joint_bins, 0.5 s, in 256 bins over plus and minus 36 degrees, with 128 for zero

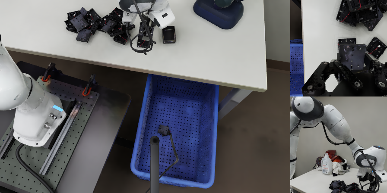R joints -34 13 -5 -130 21 140 24, 435 -300 89, 12 19 -97, 98 16 15, 58. Camera -152 -481 831, 37 12 -92, 30 -95 0

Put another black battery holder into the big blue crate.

128 127 128 128 127 127 129 51
